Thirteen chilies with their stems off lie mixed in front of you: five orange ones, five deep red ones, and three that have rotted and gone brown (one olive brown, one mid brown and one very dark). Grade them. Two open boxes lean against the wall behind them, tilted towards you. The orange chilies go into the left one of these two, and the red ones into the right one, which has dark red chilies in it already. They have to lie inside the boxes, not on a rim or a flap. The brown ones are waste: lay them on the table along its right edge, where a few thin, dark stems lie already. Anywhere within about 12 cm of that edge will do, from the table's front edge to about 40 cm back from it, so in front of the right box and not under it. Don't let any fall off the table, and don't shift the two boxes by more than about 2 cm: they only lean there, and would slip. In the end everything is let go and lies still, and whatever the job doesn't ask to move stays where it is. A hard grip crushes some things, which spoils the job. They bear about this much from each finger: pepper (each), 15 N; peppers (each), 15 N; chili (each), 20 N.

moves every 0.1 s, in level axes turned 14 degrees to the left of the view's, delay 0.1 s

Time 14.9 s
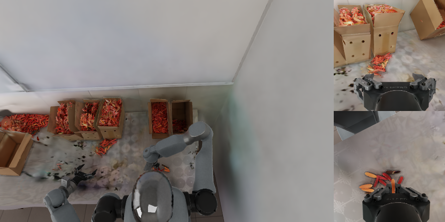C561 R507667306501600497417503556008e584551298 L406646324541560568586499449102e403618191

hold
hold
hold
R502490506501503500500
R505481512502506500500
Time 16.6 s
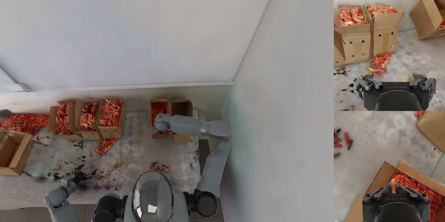C561 R533630364491596528462471588008e602537286 L406646324541560568586499449102e403618191

R516537552503501500500
R513538545
R507529532
R506519521
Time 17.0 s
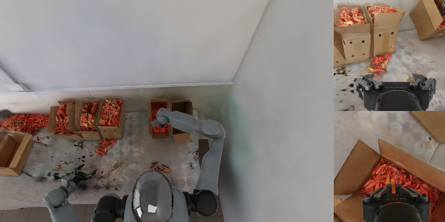C561 R537644381490595530463469587008e597545291 L406646324541560568586499449102e403618191

R503508511501501500510
R501503505501500500510
R500501502501500500508
hold
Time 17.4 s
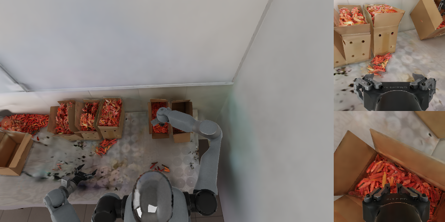C561 R538646384490595530463468587016e595548292 L406646324541560568586499449102e403618191

hold
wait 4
R498493490
R497485480
R492470463
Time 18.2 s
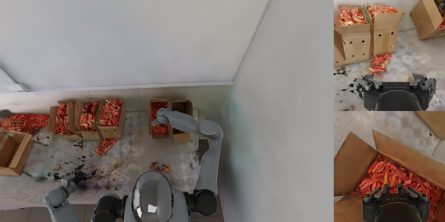C561 R538645382491595531464468587018e597546291 L406646324541560568586499449102e403618191

R489460449499499500500
R486461439496498499500
R485465436494498499500
R486483433492496498500
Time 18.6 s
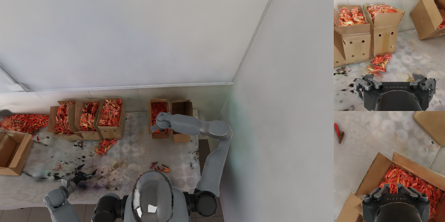C561 R534631361492596527464472589018e603536285 L406646324541560568586499449102e403618191

R487498431492495497500e500477491
R488520432490495497500e494486498
R491532439491494496500
R493544443490494496500
